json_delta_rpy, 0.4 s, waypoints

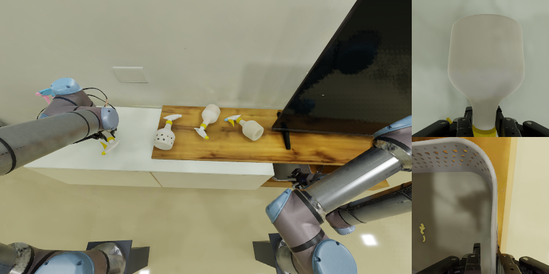R 373 -575 165, 34 15 -93, -94 1 -35, 18. L 518 440 481, -4 -3 -100, 54 -84 0, 31. Camera 75 1 1177, 53 -4 -85, -4 -100 2

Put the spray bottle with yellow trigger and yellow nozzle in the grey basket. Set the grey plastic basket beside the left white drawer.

{"right": {"position": {"x": -6.3, "y": -0.6, "z": 1.8}, "grip": 0.00}, "left": {"position": {"x": 0.4, "y": 2.9, "z": 36.8}, "rotation": {"roll": 0.0, "pitch": 0.0, "yaw": -0.5}, "grip": 0.11}}
